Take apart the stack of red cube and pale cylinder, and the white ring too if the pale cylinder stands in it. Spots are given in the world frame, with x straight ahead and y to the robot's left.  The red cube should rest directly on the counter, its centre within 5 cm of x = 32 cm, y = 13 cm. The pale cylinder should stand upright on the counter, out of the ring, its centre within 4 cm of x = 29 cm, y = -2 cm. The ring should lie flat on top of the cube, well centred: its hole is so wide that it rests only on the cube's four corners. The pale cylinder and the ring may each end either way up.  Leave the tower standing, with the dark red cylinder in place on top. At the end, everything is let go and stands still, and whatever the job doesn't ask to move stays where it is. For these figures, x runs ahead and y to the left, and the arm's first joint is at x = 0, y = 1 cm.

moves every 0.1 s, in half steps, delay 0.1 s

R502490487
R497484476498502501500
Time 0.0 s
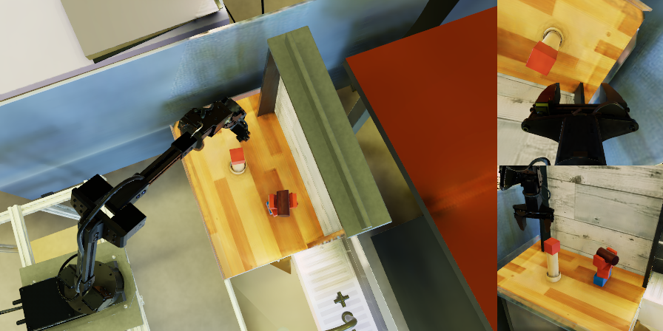C577 R490737323510598518431494572056

R499486472497516502500
R499492468495528503500
R499500468493532504500
R497502469490530504500
R499500472492530502500
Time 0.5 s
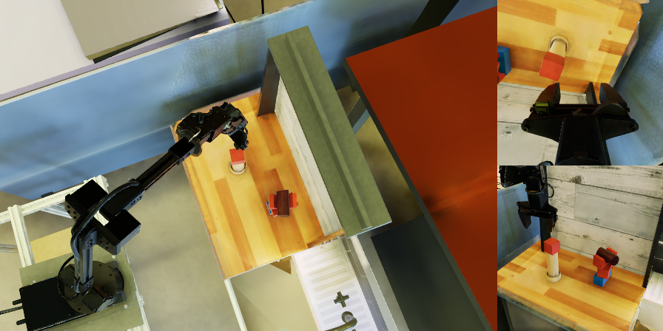C577 R491735318512598515447494584056

R498502473493532504500
R497502472491530505500
R498502473493526504500
R497502480496518505500
R497502480496514505500
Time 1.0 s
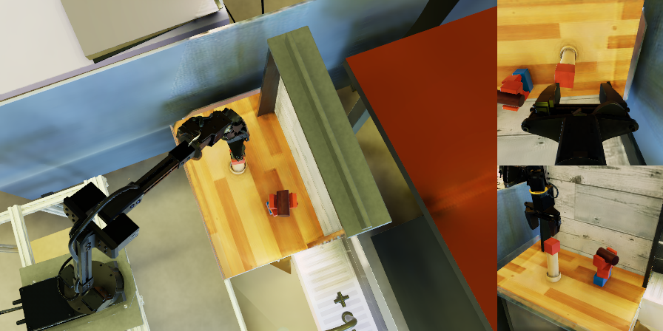C577 R491735313512599507471496596056

R496504479495516503500
R496504479495516503500
R496502479496514505500
R497504483496510505500
R498502489
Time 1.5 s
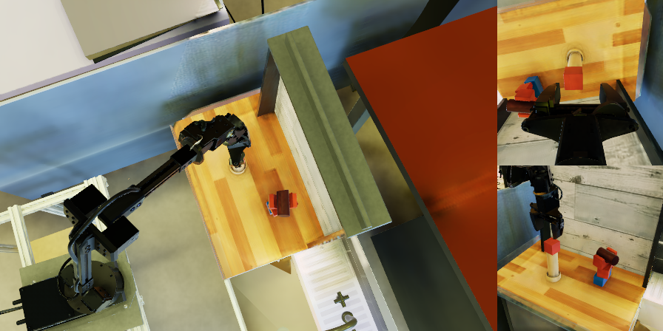C577 R491735310511599504484498599056

R495502491
R494502494
R492504495
R494502494
R495500496
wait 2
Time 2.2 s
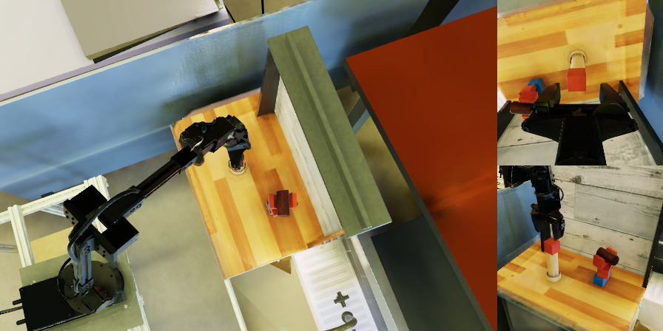C577 R491735309510599503485498599056

hold
R501514497
R502528499
R502538499
R506544499500498500500
R502550496
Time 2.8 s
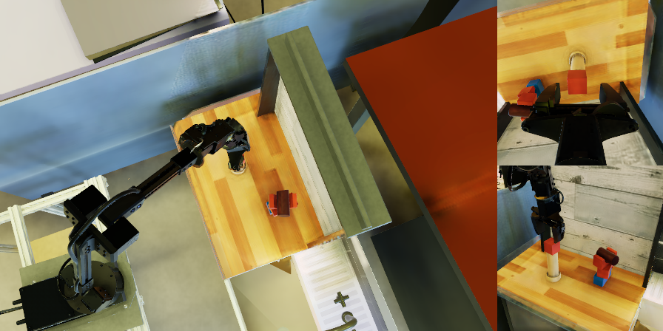C577 R491738309510599504485498599056

R504546495
R503534498
R503526498
R502518499
R502514499
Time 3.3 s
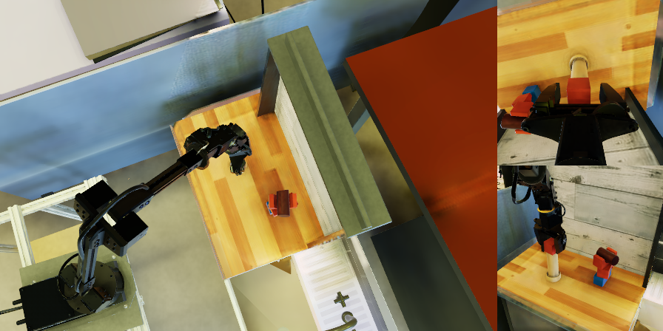C577 R491745308510600503486498599056

R502510499498498501462
R502510499498498501462
R501508502500498500476
R500508500500498500490
R501506502500500500490
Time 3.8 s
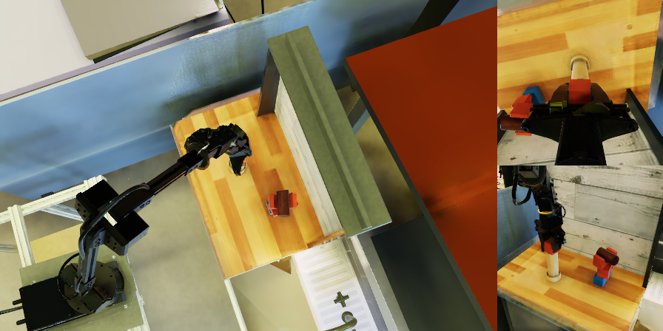C577 R491745308509600503486499599029

R501504502500500500490
R501494502
R500484504
R501466506502498499490
R499452510
R502460511
R504474510504500495490
R502480508
R502482508
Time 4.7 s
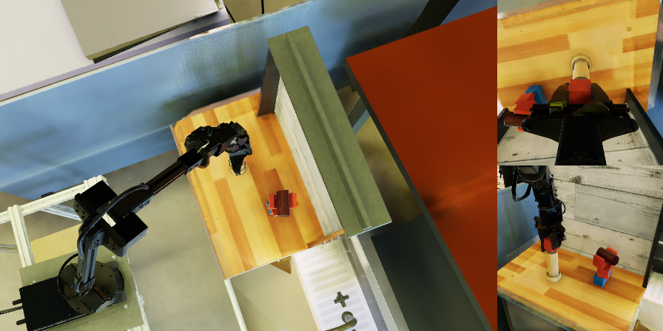C577 R491743308508600501485500599029

R500484507
R502482508
R501486506
R499492503
hold
hold
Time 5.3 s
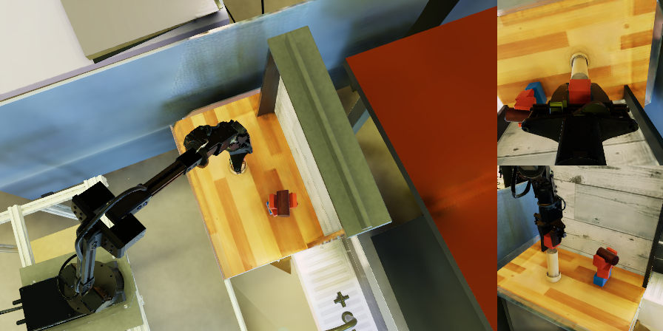C577 R492741308509600502485499599029

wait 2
R491490494
R482482490500498500490
R471492480500484500490
R457516468499474503490
R464524461499470503490
R475524459501466502490
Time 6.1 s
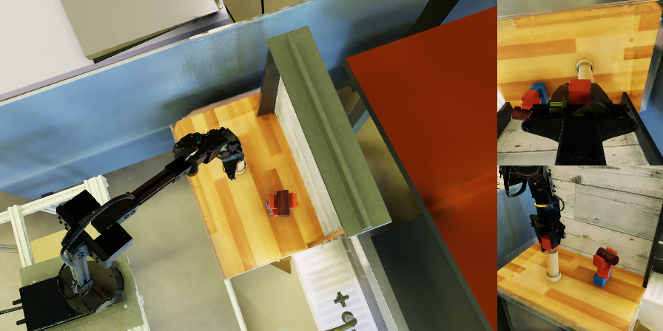C577 R487739303510599503472500596029

R489526462501468502490
R495532465499470503490
R501540471501472502490
R500548477499472503490
R498554482499470503490
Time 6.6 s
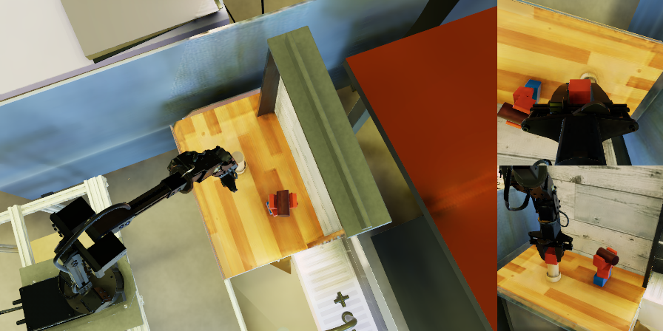C577 R486744297510599507441500581029

R495558484499470506490
R492564484497472507490
R493564485497472507490
R493548488497484507490
R493544488498494504490
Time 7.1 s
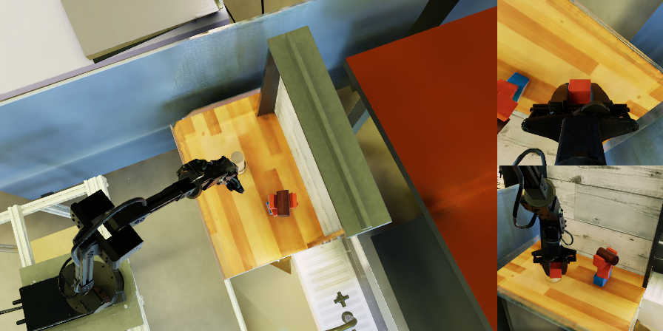C577 R486755296508599510420500560029

R495542491499492503490
R490544487497494507490
R493538488498496504490
R495532491499496503490
R492524491
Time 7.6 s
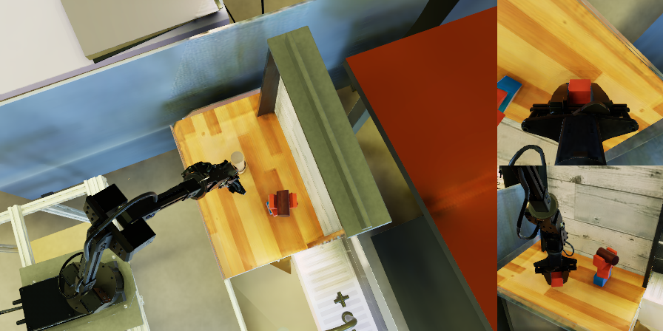C577 R486762296507599510416500554029

R494522490
R494524490
R494528490
R494528490
R493524493
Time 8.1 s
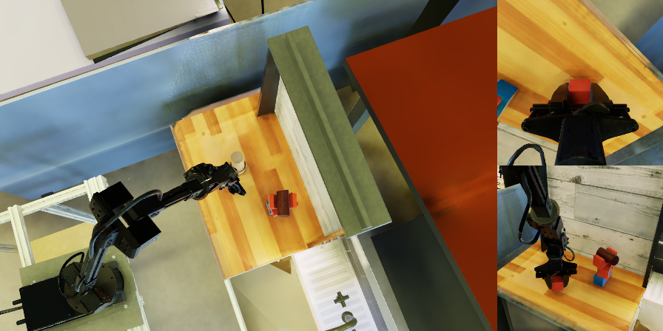C577 R486765296507599510415500553029

R493516493
R496512493
R496510493499502503517
R496510493499502503517
R496512493499502503511
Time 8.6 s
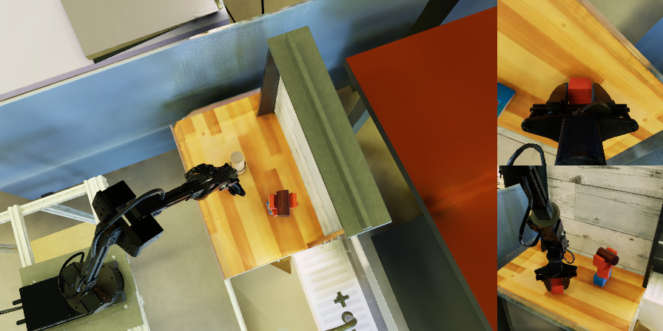C577 R486766296506599510415500553038

R496508493
R495506496
R499502498
hold
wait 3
R500478500498500501512
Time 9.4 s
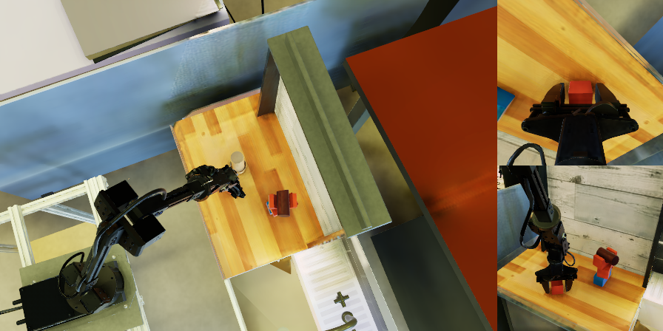C577 R486768295505599510416499554044

R501452502497500499512
R501432506496502500506
R508414516496502500500
R513418525496500500500
R519422535496500498500
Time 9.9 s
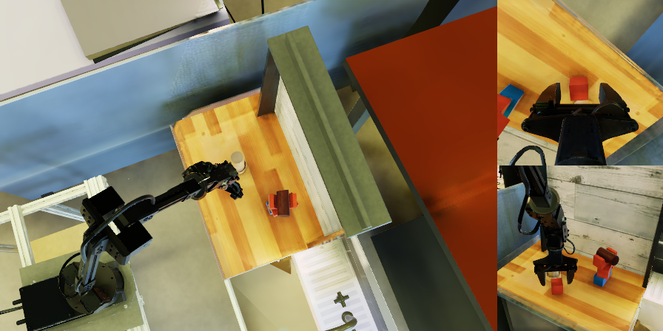C577 R485757294500600504418497557055

R523434545496500498500
R521444553496498498500
R517464546497498499500
R509482534
R505496523
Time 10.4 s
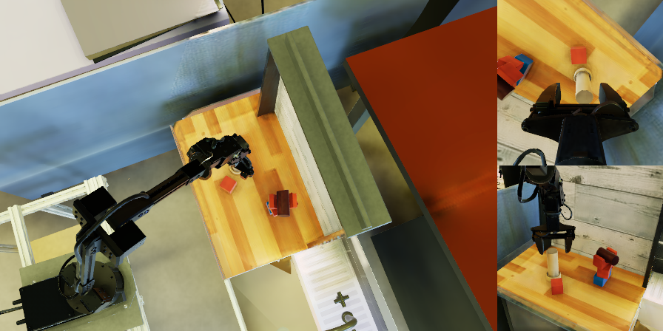C577 R490744303500600503418499558055

R503496520
R504492521
R504492521497500499500
R503494520
R499496514
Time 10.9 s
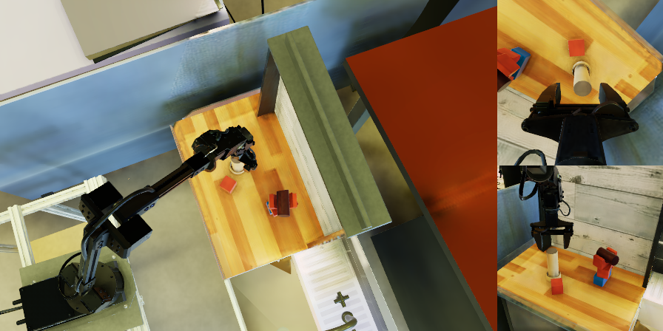C577 R492743306499600502419498558055

R499496510
R499496506
R498494508
R499494506
R499496506
R499496506
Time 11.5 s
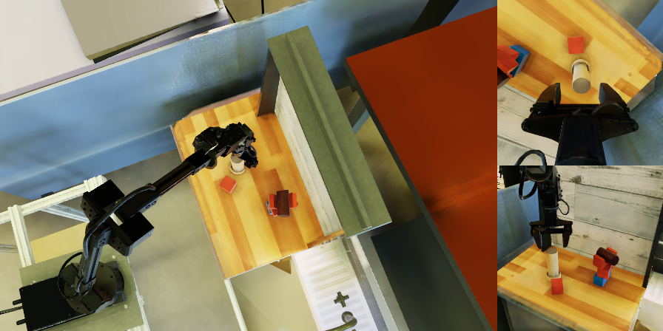C577 R492743307499600501419499558055

R498498504
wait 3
R500514500
R499526498
R498540497
R498544497
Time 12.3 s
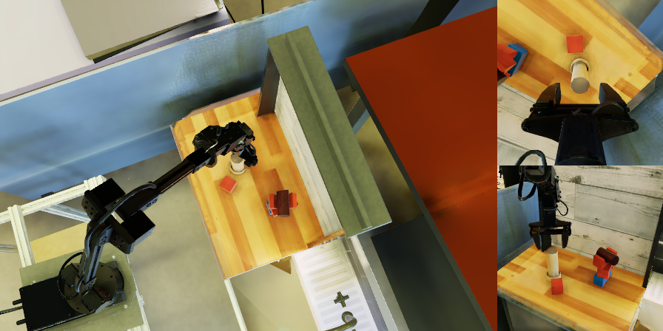C577 R492745308500600501418499558055

R495546491498500504500
R495542491
R497532495
R497524495
R497514495
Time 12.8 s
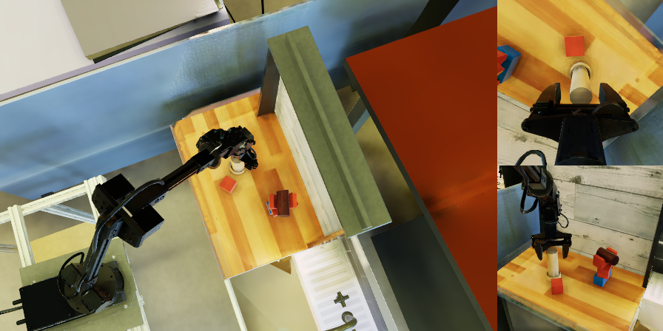C577 R492753308499600501418499558055

R497510495
R498506497500500500463
R498506497500500500463
R497506495500500500477
R498506497500498500490
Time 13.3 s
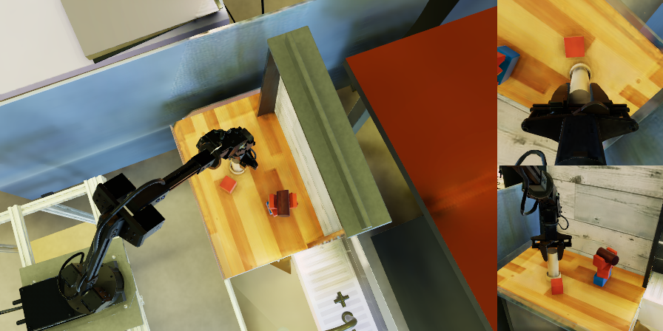C577 R492753308499600501418499558028

R498506497498500501490
R499504498500500500490
R502488499
R502474499
R504452502
R507434503502502499490
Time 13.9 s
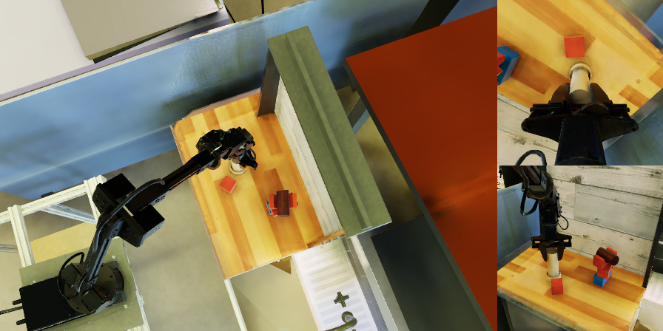C577 R491753307498600500418499558028

R509448506504500495490
R512464509506500494490
R509478506
R508482505
R509482506
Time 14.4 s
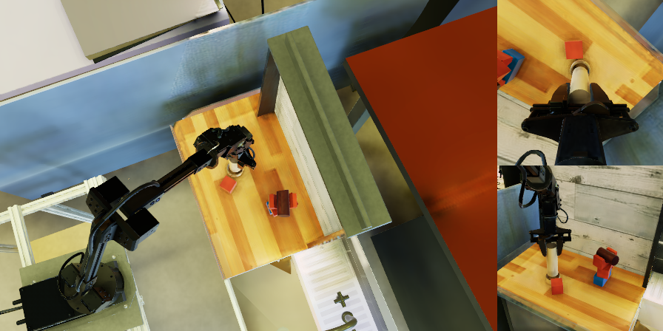C577 R491748307498600499418499558028

R508482505
R505486504
R504490502
R503494501
hold
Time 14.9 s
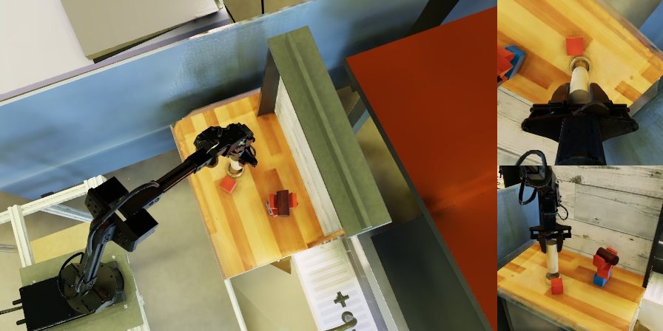C577 R492746308499600500418499558028

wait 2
R499486491
R499470479
R499474456500504500490
R500486434500508500490
R499502418499512503490
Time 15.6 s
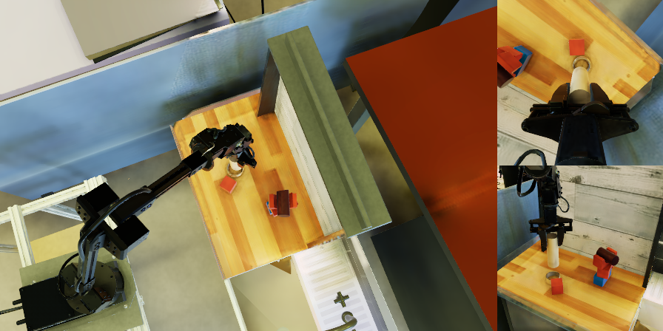C577 R491741304499600501418499558028

R503508416500516500490
R500510420500516500490
R500514423501514502490
R500516420499516503490
R501518417498518501490
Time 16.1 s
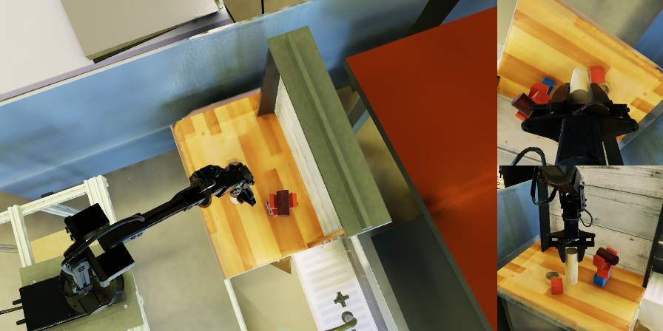C577 R491742285499600500424499565028

R501514443500512500490
R499516444501512502490
R498522436500514500490
R495524430499516503490
R497516450499510503490
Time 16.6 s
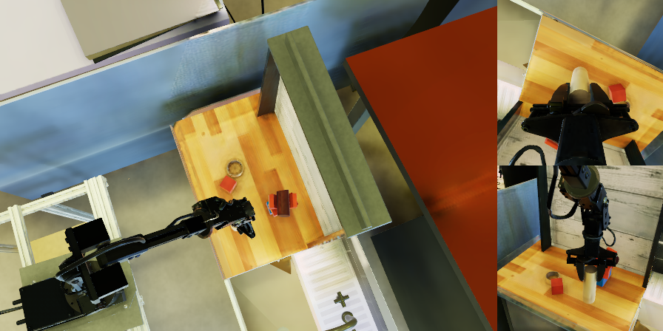C577 R491746271499600500431499572028

R498518462500508500490
R497524464
R494524466499504503490
R494522471499506503490
R493520476
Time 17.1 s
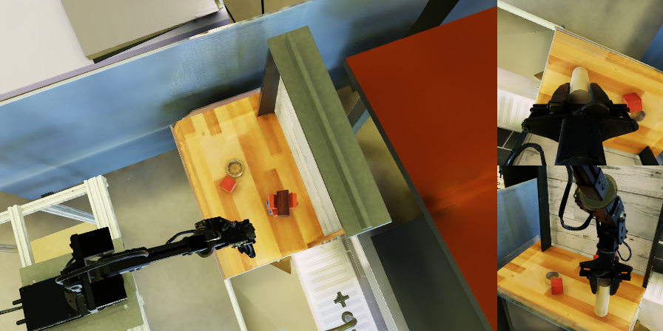C577 R492749263500600500434500575028

R491522482
R493524485
R492526486
R491526489
R491524489
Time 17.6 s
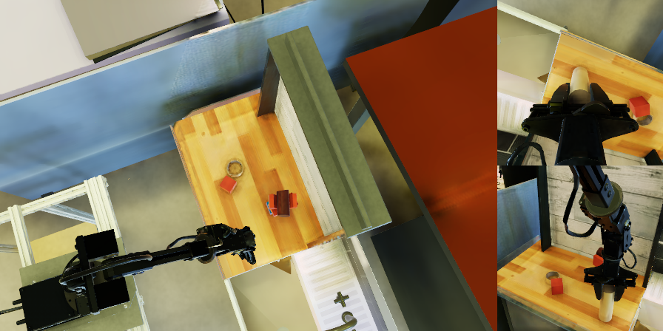C577 R493751260501600500435501576029

R489520490
R491514494
R491512494500502504517
R491512494500502504517
R492512495500502504511
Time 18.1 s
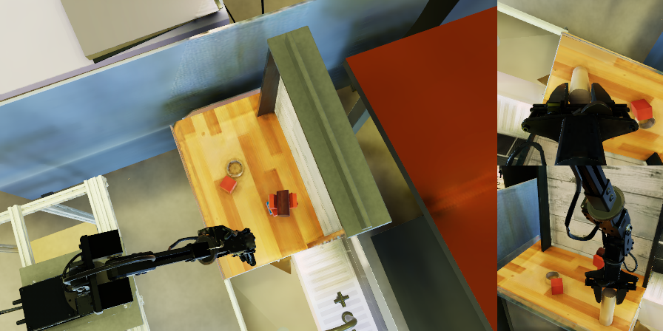C577 R493752259501600500435500576038

R492512495
R493508497
R496506498
R497504499
hold
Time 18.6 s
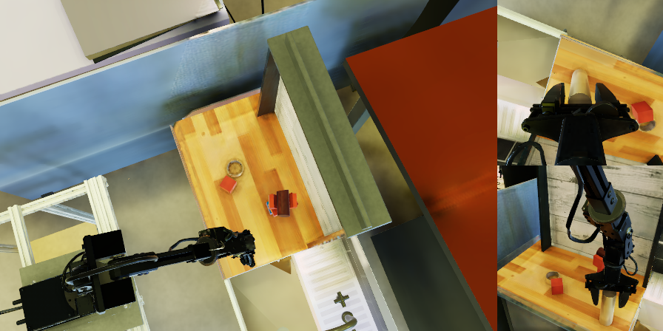C577 R492754259500600500435499576044

hold
hold
R499474503500500500512
R499448506500498500512
R501438513499496498506
R506432522501494494500
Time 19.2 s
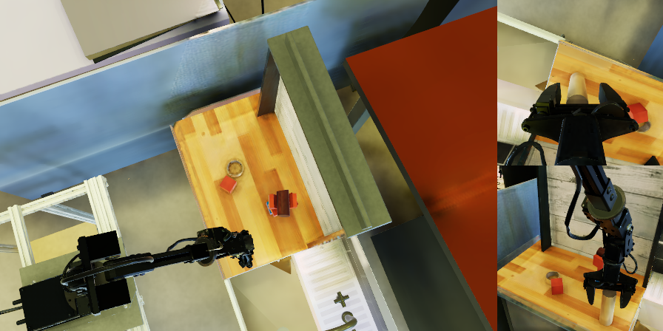C577 R490751258496600500435497576055

R509442534501490494500
R509452546500490493500
R504472561501488494500
R503484566501486494500
R500502573500482496500
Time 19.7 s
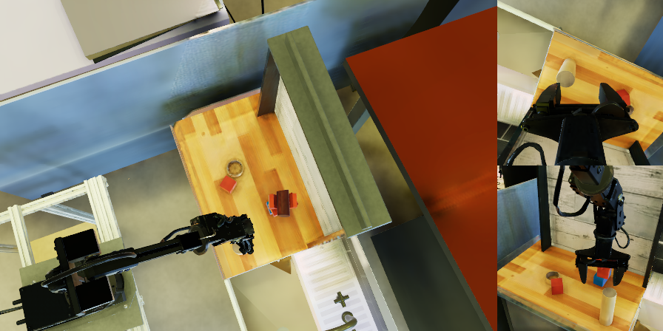C577 R491741266498600500431498573055

R499514578501482497500
R498514555500488500500
R499520552499486498500
R503526562500484496500
R499534571501482497500
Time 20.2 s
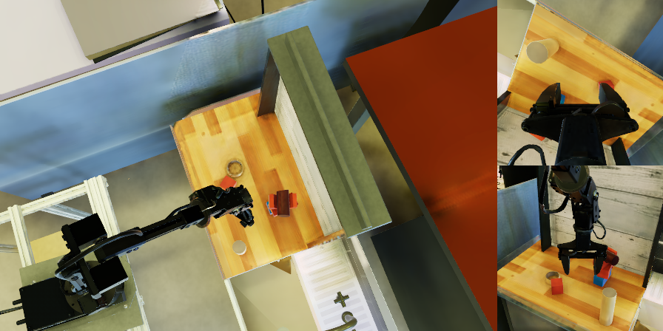C577 R490745279498600500424498565055

R497536575501482497500
R498536574501484497500
R496534570501484497500
R497526556499486498500
R499520548499490498500
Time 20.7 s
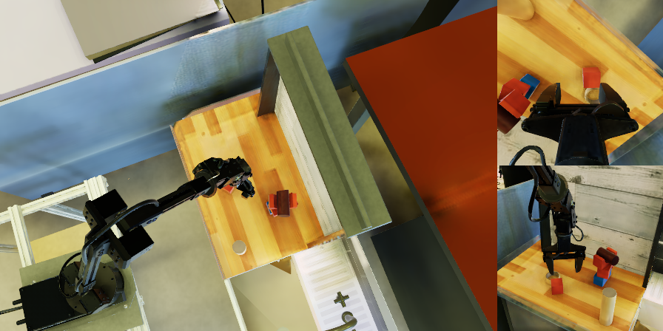C577 R490754294498600500417499555055

R500516542501494497500
R500514538501494497500
R498512532501494497500
R499506529501494497500
R501504525
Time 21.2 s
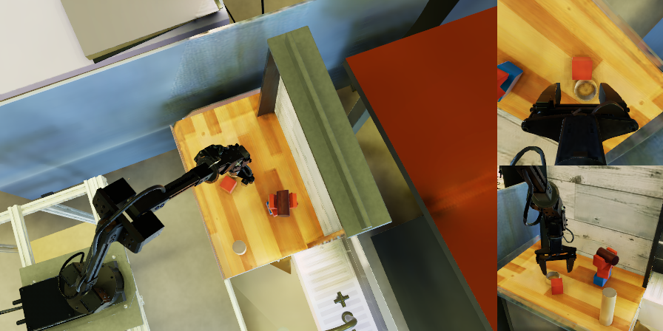C577 R490758301498600500414498552055

R501504525
R502504522501496497500
R500504523501494497500
R500502519
R500498516
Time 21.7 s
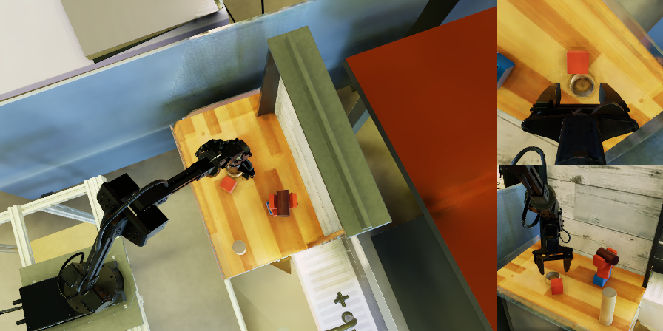C577 R490760304498600500414499550055

R500496512
R501496509
R499494510
R502494511
R500496507
R500498504
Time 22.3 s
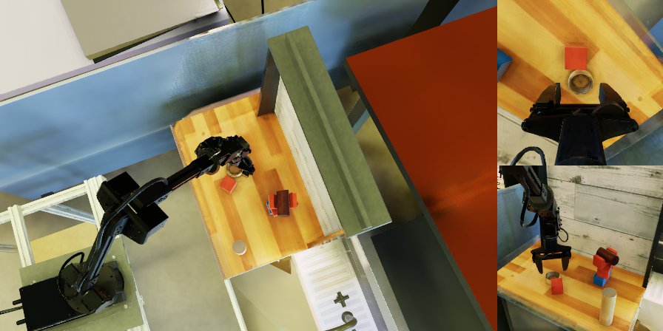C577 R490760306499600501413499549055

hold
hold
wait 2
R497514499
R497526499
R498522501
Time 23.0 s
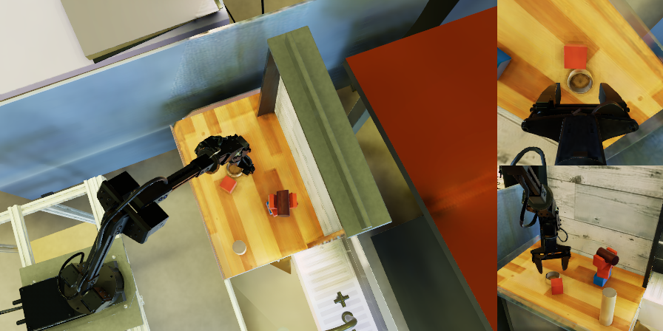C577 R490761306500600501413499549055

R498518501
R498518501
R498518501503498501500
R498518501
R497514499
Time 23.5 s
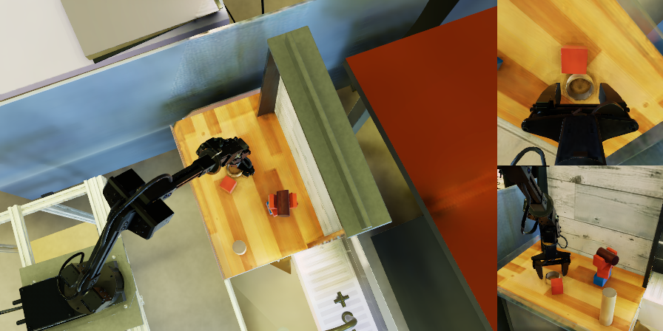C577 R490766306500600501413500549055

R499514498
R499514498
R499510498
R497504499
hold
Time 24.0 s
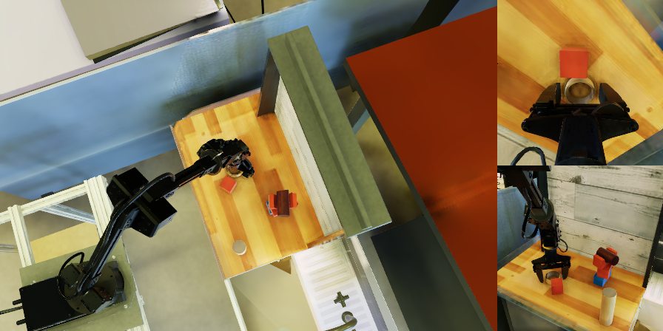C577 R490768306500600500413500549055

hold
hold
R499502498500500500474
R500502500500500500474
R500500500500500500486
R500502500500500500490
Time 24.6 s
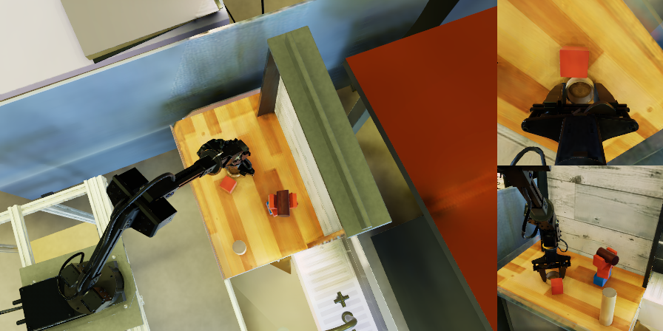C577 R490768306500600501413500549040

R500500500500500500490
R500500500500500500490
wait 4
R500484500
R500468500
R498446497500502500490
R498428492500504500490
R496434482500506500490
R492452472500506500490
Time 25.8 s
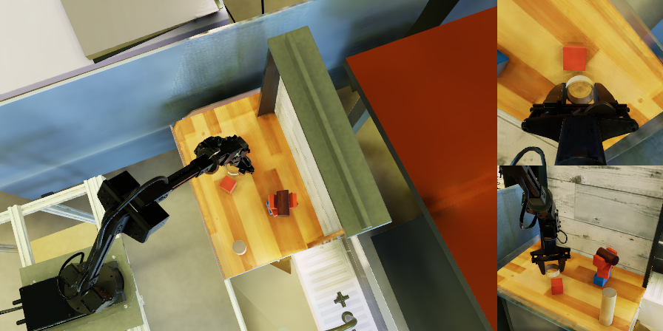C577 R490760306500600501413500549039

R489476462498508501490
R490492461498508501490
R495498465498508501490
R499496472500506500490
R502498480
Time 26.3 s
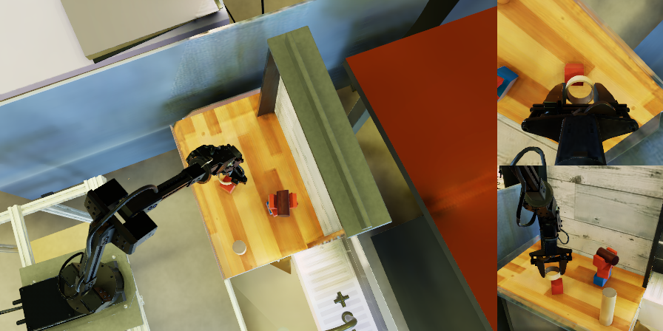C577 R486757299498600499414499551039

R502504485
R501508486
R500508484
R500510484
R501508486
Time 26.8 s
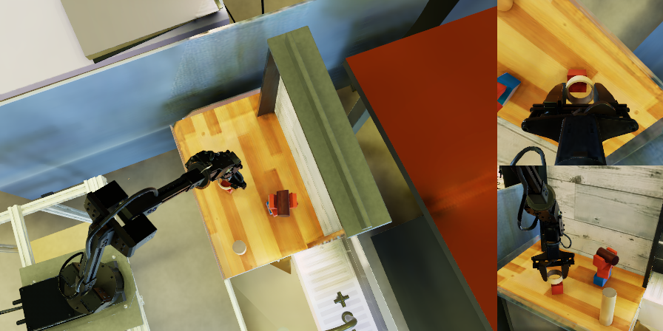C577 R486759297499600500414499552039

R501504490
R500502493
R502498492
R502498492
R501498494
R501498494
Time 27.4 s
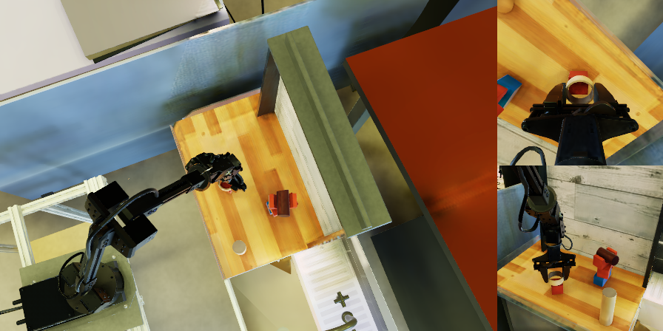C577 R486759296499600500415500552039

R501500494
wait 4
R500500504
R501504509
R502506511502500499490
R502506511501498497490
R499506510
